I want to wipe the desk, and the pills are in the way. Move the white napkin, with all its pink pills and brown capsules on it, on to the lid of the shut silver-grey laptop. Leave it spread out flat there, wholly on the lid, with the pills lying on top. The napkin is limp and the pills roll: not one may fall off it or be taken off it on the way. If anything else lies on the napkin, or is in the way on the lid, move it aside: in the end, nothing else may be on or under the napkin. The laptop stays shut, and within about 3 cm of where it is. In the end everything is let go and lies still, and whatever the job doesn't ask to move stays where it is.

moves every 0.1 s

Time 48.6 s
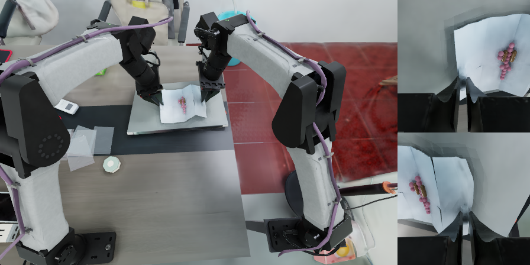C565 R504624346476596511596523513008 L468625341522596517596475513008

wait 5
R501501500500500499492 L500502500500500502492
R502503500500500498492 L499503500
R502505501501500496492 L499505500500500504492
R503507501501500495492 L497506501500499506492
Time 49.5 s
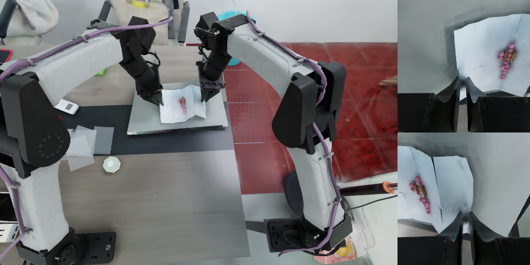C565 R504624346476596511596523513008 L467625341522596517596476513008

R503508500501500494492 L496508501500499507492
R503511500501500493492 L496509501499499508492
R503510500500500493492 L498509501499499507492
R503510500500500494492 L499508500499500506492
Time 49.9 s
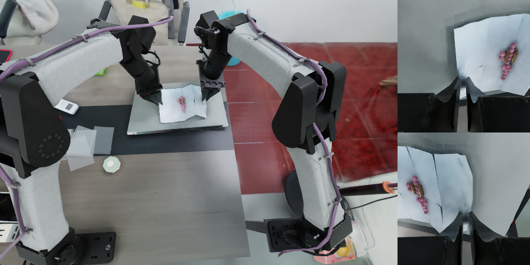C565 R505623347477596514597521513008 L467624342520596519597478514008

R503512498499499494492 L499510498498500505492
R504516495497499494492 L500510497497500505492
R504516495497500494492 L500510497497500504492
R504516495497500494492 L500509496497500504492
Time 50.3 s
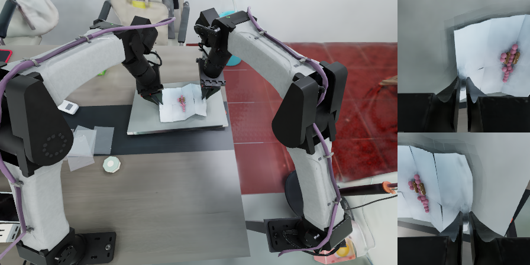C565 R505623348478596515597520514008 L467626342517597519597480513008

R503516495497500494492 L499507496497500503492
R502515496497500496492 L499503497
R502512497498500497492 L499500498
R502506498 L499500498
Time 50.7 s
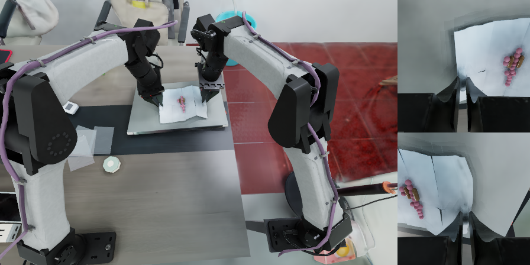C565 R505626347481597513598517514008 L466627342515597517598482513008

R502502499
R501502498
R501502498
R501502498
R501502499
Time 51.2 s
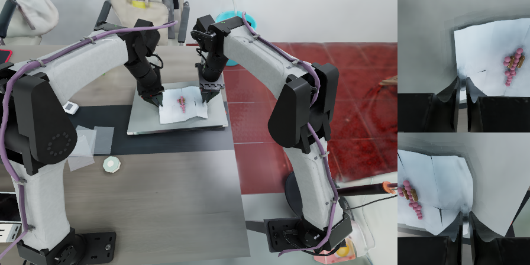C565 R505627346482598513598516514008 L466627341515597517597483514008

hold
hold
hold
R500500500500500500516 L501500500500500499516
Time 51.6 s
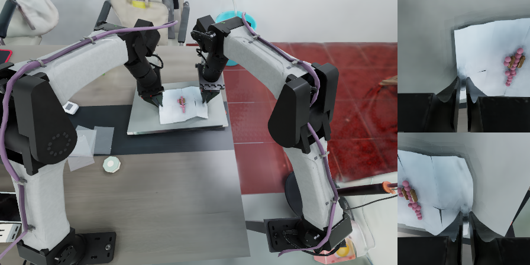C565 R505627346482598513598516514009 L466627341515597516598483514009

R500500500500500500516 L500500500500500500516
R500500500500500500513 L500500501501500500513
L501500503
L501500504
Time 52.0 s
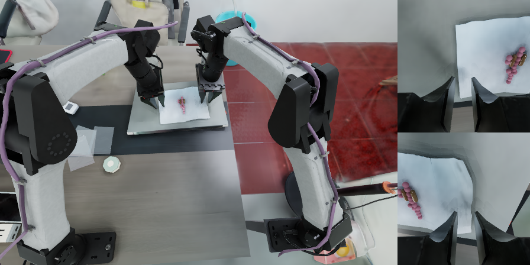C565 R506627347483598513598515514023 L466627340515598515598483514023

L501499503
L501500503
R503486500 L497486502
R507473500 L492472502
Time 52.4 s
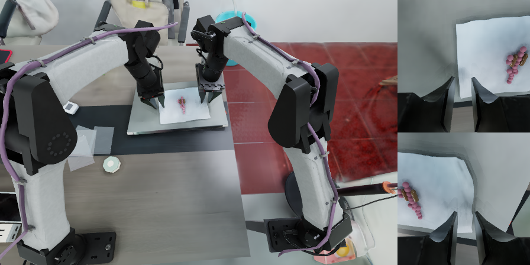C565 R506626347483598513598516514023 L466627340514598515598483514023

R518455503500500501526 L481454501502499499527
R529445502499499501526 L469438500502499499527
R538451499497500500516 L464436497502500499516
R540462494494499498500 L460437494
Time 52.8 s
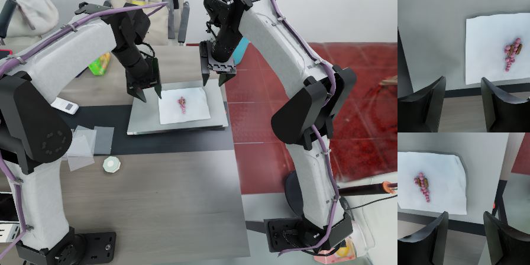C565 R512608352480596521598518513049 L460616342514598516598484515049

R528482487491498497500 L472452492
R514496483491497497500 L485467491
R508504480489497497500 L494478491
R504502486492497499500 L496481494
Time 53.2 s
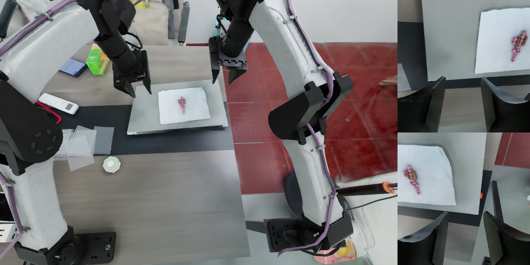C565 R518606350483597517598515512049 L455611341513598515598485515049

R501499491495497500500 L497481496502501498500
R499497494497497501500 L497480497502501498500
R500497494497498501500 L499481498503501498500
R501499495496499500500 L499484500503501498500
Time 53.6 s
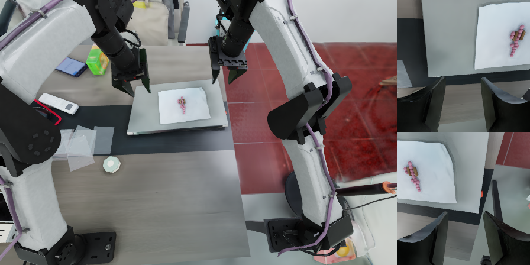C565 R517605350481597516598517514049 L455607340514598516598484513049

R501501494496499499500 L499491500
R502501494496500499500 L498498501
R502501494496500499500 L498503501
R503500495497500498500 L498504501
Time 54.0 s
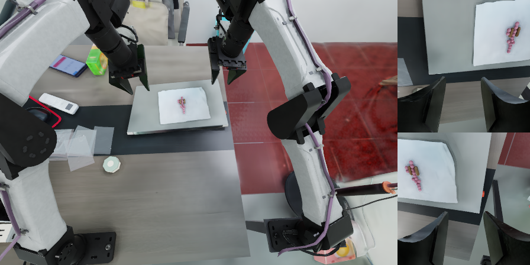C565 R517605350480597516597517514049 L455605339515597517598482513049

R502500494497500498500 L499504501
R503500495497500498500 L500504501
R504500495497501498500 L500504501
R504500495497501498500 L500504501
R503500495497500498500 L500504501
R503500495497500498500 L500504501
R503500495497500498500 L500504501
R503500495497500498500 L500503501
R503500495497500498500 L500503501
R503500495497500498500 L500503501
R503500495497500498500 L500503501
R503500495497500498500 L500503501
R503500494497500498500 L500503501
R503500494497500498500 L500503501
R503500494497500499500 L500503501
R503500494497500499500 L500502501
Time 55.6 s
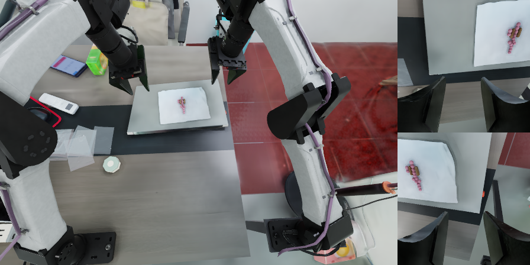C565 R517605350480597516597518514049 L455605340515597516598483513049

R502500494497500499500
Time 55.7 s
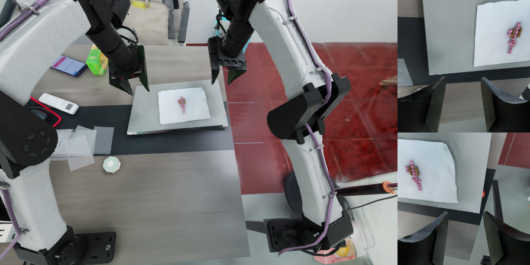C565 R517605350480597516597518514049 L455606340515597516598483513049

done
